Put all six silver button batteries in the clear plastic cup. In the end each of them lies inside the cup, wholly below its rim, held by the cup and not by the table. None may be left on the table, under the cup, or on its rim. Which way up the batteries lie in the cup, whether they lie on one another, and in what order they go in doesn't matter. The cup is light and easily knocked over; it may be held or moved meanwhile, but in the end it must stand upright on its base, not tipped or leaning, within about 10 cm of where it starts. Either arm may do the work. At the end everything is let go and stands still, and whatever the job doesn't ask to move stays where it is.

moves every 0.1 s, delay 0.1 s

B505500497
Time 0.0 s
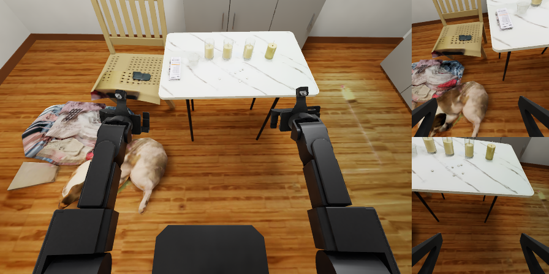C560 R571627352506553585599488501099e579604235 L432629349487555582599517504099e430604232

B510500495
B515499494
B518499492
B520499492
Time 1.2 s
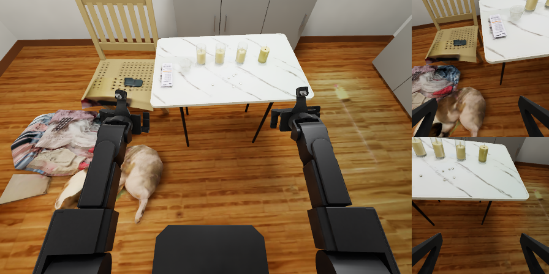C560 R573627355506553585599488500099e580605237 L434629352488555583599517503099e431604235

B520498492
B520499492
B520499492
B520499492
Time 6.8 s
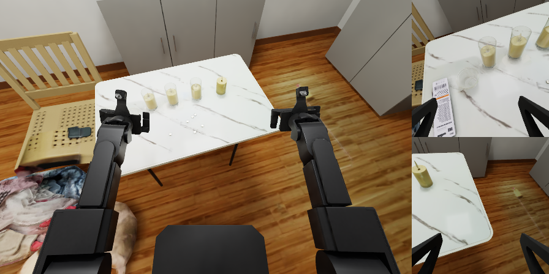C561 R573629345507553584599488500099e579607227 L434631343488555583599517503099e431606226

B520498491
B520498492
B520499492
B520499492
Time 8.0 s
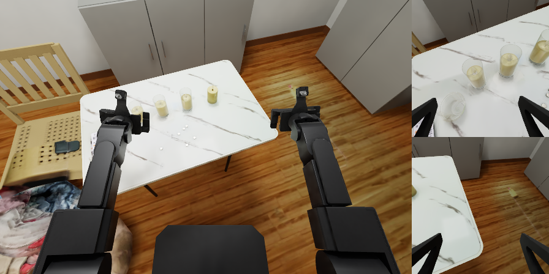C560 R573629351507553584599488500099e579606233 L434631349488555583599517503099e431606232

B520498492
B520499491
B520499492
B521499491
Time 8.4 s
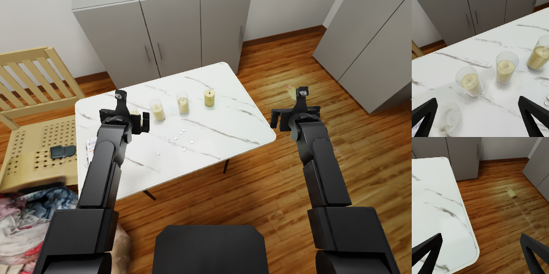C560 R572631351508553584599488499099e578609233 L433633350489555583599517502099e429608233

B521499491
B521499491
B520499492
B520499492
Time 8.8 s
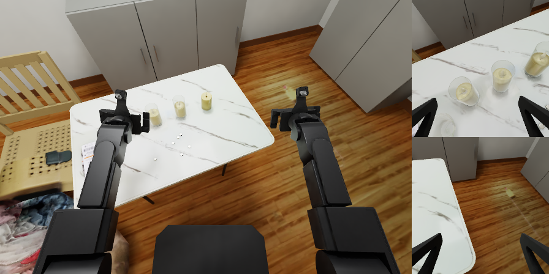C560 R571628351507553584599488499099e577606233 L432631350489555583599517502099e428605233

B520499492
B520499492
B520498491
B520498491
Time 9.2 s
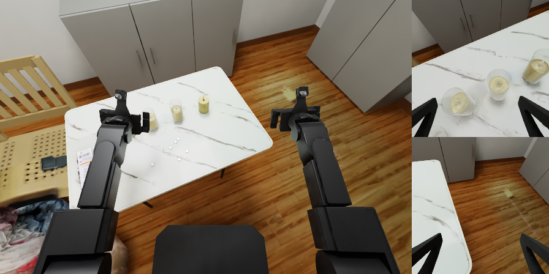C562 R573630351508553584599488499099e579608233 L435632350489555583599517502099e430607233

B520498492
B520499492
B520499492
B521499492
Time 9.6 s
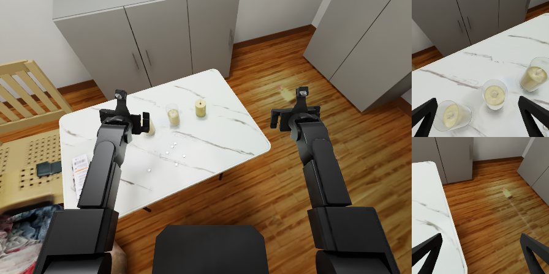C559 R570634356506553585599488500099e577611238 L432636353488555583599517503099e429610236

B521499491
B521499491
B520499491
B515499494
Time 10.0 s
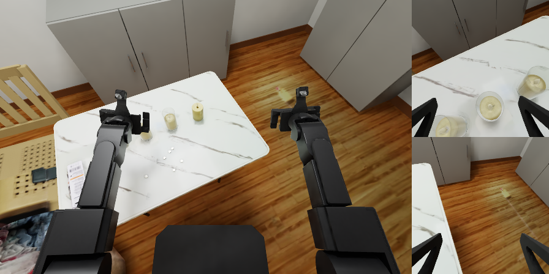C560 R572628352507553584599488500099e579605233 L434630349488555583599517503099e431604232

B510499497
B506499498
hold
hold
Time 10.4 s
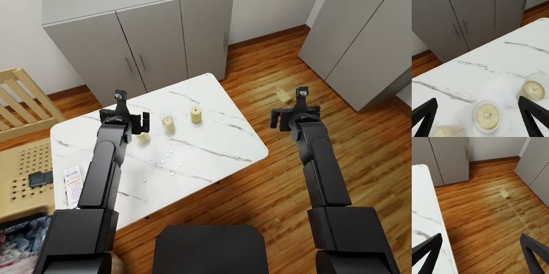C560 R572627352506553585599488500099e579604234 L433629349488555583599517503099e431604232

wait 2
L501501493497502500495
L502504486493504501495
L503506475490506502490
L501510466486507503490
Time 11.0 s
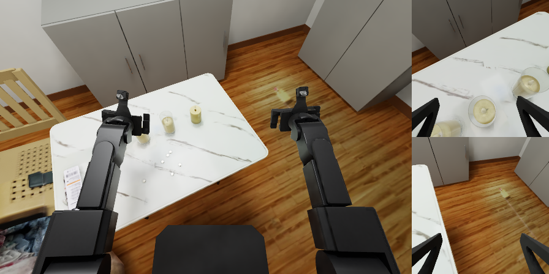C560 R572627352506553585599488500099e579604234 L435631345491563578599517497091e429603230

L502512462485509503490
L504511465485510503490
L503512465485509504490
L504512465485509503490
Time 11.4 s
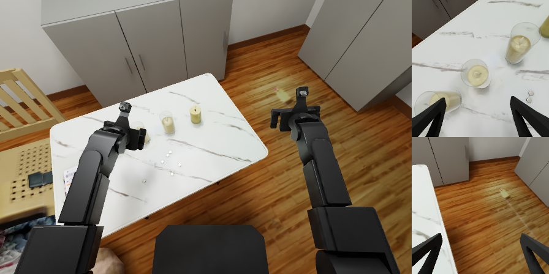C560 R572627352506553585599488500099e579604234 L436636331497579562597518482074e423602224

L505515464485509502490
L503516465485509503490
L503519465484510503490
L503520466484510503490
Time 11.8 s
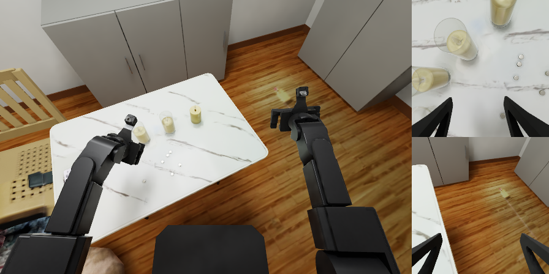C560 R572627352506553585599488500099e579604234 L438642319501589545593515468060e418600221

L502523467483509503490
L502526468483509503490
L499520479489505502490
L498520484491504502490
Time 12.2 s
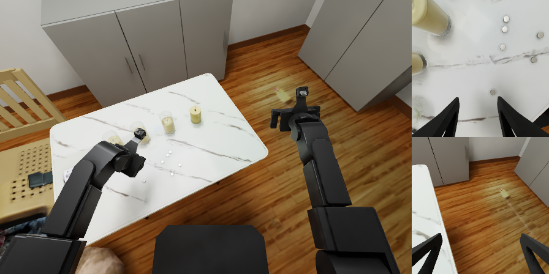C560 R572627352506553585599488500099e579604234 L440650308503597524588509453042e415598221

L499521483489505502494
L499521484489505502500
L498513492493503501500
L497509498495503501500
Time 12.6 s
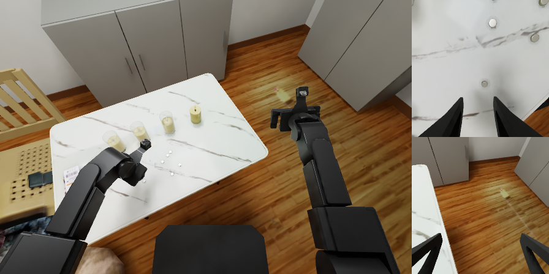C560 R572627352506553585599488500099e579604234 L440657301502599512585504447036e414598222

L497508501496503502500e491495514
L497509500495502502500e490494514
L495508500496503502500
L497507501496502501500
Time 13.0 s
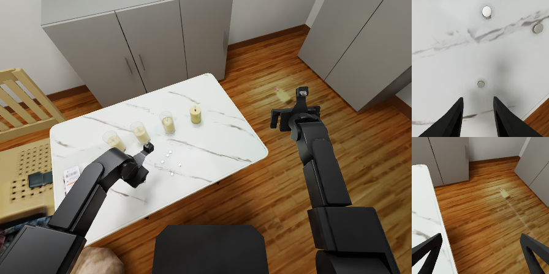C560 R572627352506553585599488500099e579604234 L440661300501600505583502444036e412597225

L498504501
L497504503498501501500
L498505502498502501500
L498505503498502501500
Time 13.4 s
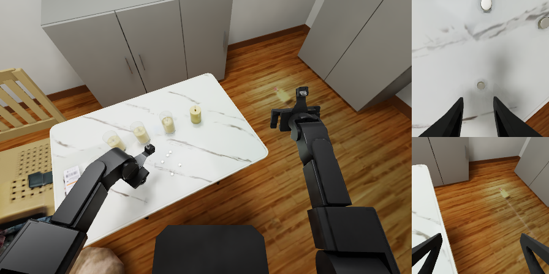C560 R572627352506553585599488500099e579604234 L440663299501600502582500442036e412596227

L498502503e494496509
L498500503e494496507
L496499503
L497498504
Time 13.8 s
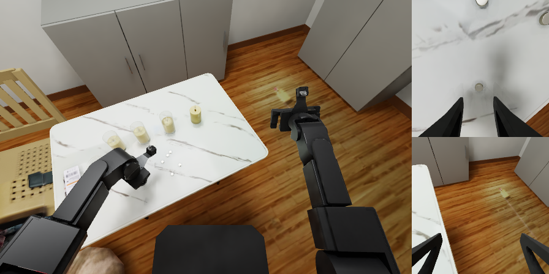C560 R572627352506553585599488500099e579604234 L440664299501600500581499441036e411596228

L498498504
L498498504
L498498504
L498498504
L497499503
L498500502
L499500500
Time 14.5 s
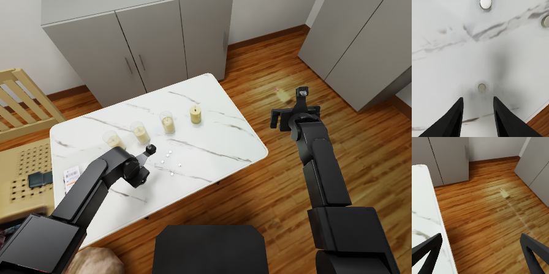C560 R572627352506553585599488500099e579604234 L440663300500600500581500441036e411596229

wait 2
L502503500
L505506501
L506509501
L506510501
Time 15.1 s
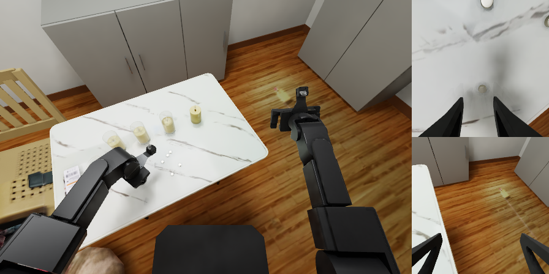C560 R572627352506553585599488500099e579604234 L440665300499600500581501441036e411596229

L506508500
L508507499
L508507500
L507507500e501500506
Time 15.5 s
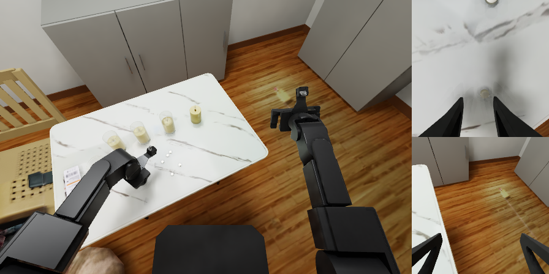C560 R572627352506553585599488500099e579604234 L440668300499600500581501441036e411596230

L507507500e500499506
L505505499
L502504500
L502503500
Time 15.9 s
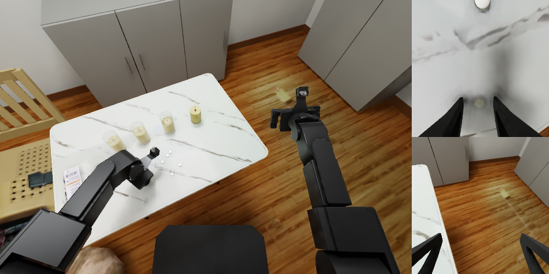C560 R572627352506553585599488500099e579604234 L442669300500600500581500441036e411596232

L502502500
L502502500
L502502500
L502502500
L502502500
L502502500
L502502500
L502502500
L501502500
L501502500
L501502500
L502502500
L502502500499500499495
L502502500499500499495
L501502500500499500490
L501502499500499500490
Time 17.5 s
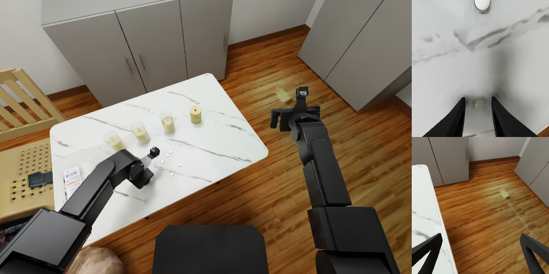C560 R572627352506553585599488500099e579604234 L442670300500600500581500441030e411596232

L501502498499500499490
L502500498500500500490
L501500498500499500490
L503500497500500499492
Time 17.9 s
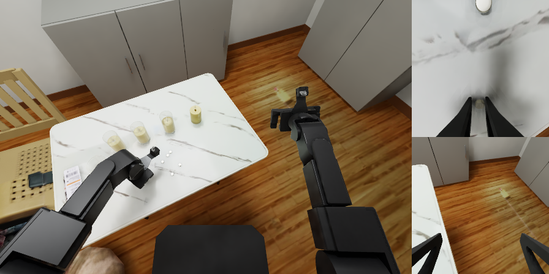C560 R572627352506553585599488500099e579604234 L442669300500600500581500441011e411596232

L502501497499500500495
L502501497499500500495
L503501498500500499495
L502500498500500500495
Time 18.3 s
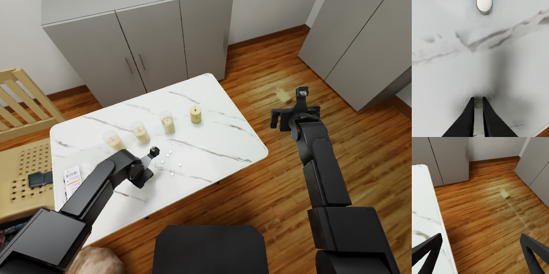C560 R572627352506553585599488500099e579604234 L442669300500600500581500441010e411596232

L502494497500500500505
L503487498
L496476501501504498500
L487469503502509498500
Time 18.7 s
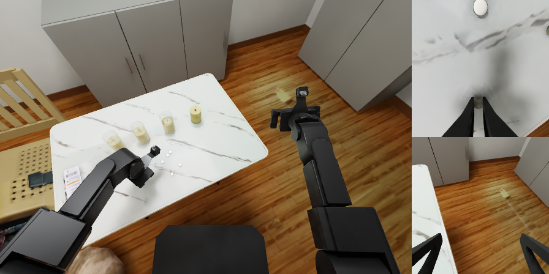C560 R572627352506553585599488500099e579604234 L444666300502600499579498439010e409594232

L469471507504509501500
L465477509504509500500
L466479510503509499500e468474508
L476484511503505500500e478481508
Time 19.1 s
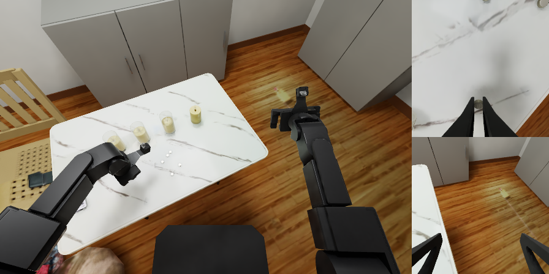C560 R572627352506553585599488500099e579604234 L434658301504600501571498429010e401589232

L473488510502506502500
L475492507502509499500
L467491509502509499500
L468492507501505502500
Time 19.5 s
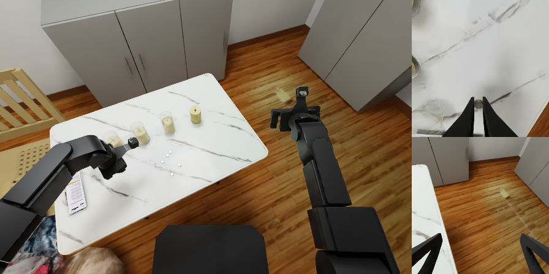C560 R572627352506553585599488500099e579604234 L422652306506600506560501420010e393581236

L471496507500505501500
L473499507501509499500
L466499508501508501500
L466497506500504502500
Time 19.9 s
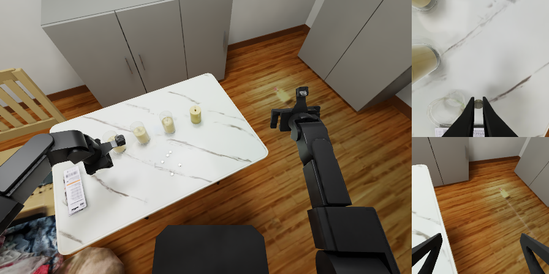C560 R572627352506553585599488500099e579604234 L412651310508599508551502414010e388574240

L475502504500503501500
L484505503500504500500
L483504502500503500500
L483502503501503501500
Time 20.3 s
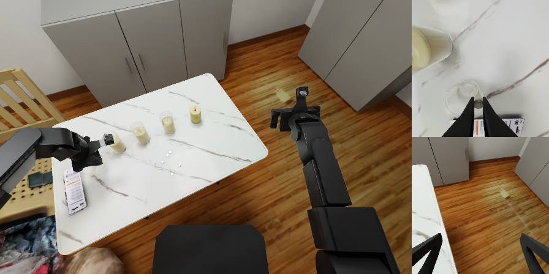C560 R572627352506553585599488500099e579604234 L405652312510599508546503411010e385570243

L486502501
L491502501499502501500
L493503501500503500500
L494504502
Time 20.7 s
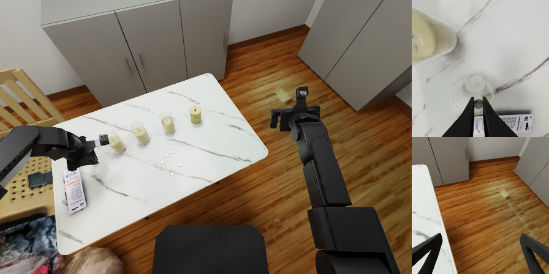C560 R572627352506553585599488500099e579604234 L401653312509599509544504410010e384569245

L493506499499502501500
L494506499
L497503500
hold
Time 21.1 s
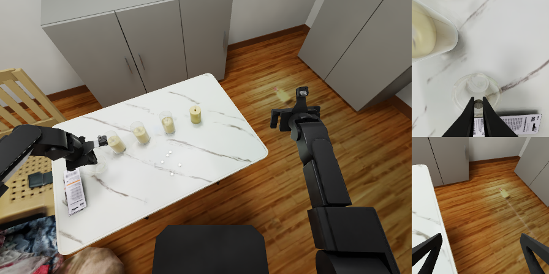C560 R572627352506553585599488500099e579604234 L399655313509599508542504409010e384568247

hold
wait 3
L500507501
L499513501
L498516500
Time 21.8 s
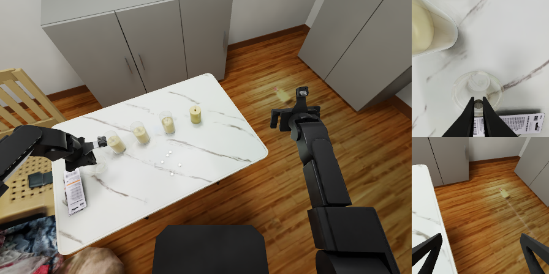C560 R572627352506553585599488500099e579604234 L397656313508599508541504409010e385568247

L503518501
L506515501
L505511500
L503506500500500499514
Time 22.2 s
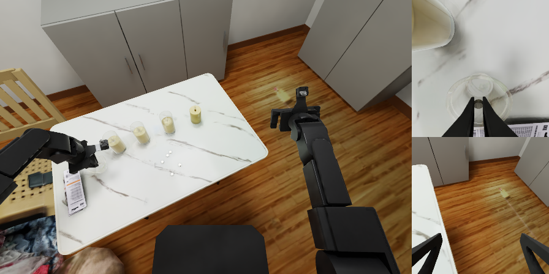C560 R572627352506553585599488500099e579604234 L397662313508599508541504409010e386569250

L503503501500500499507
L504501502
L505500502
L505500501
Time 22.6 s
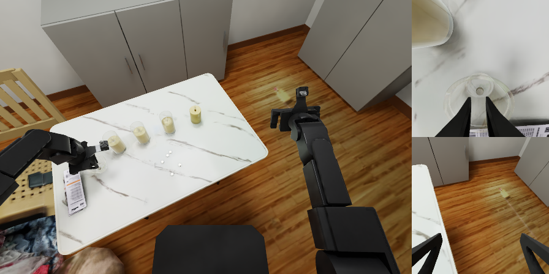C560 R572627352506553585599488500099e579604234 L396663312508599508542504409017e387569250

L505500502
L505491502
L505482502
L513474504
L515471503
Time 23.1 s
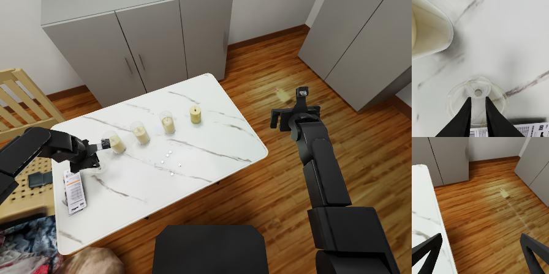C560 R572627352506553585599488500099e579604234 L400657314509599507542503409017e386569249

L524481498501497500511
L534489498499494500511
L537493499499494499507
L547499501500494497500
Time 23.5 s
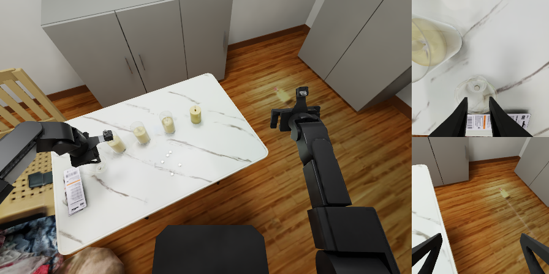C560 R572627352506553585599488500099e579604234 L407650315505600507549504413026e387572246

L546502499499493498500
L542504497499494498500
L543504499499493498500
L542506498498492499500
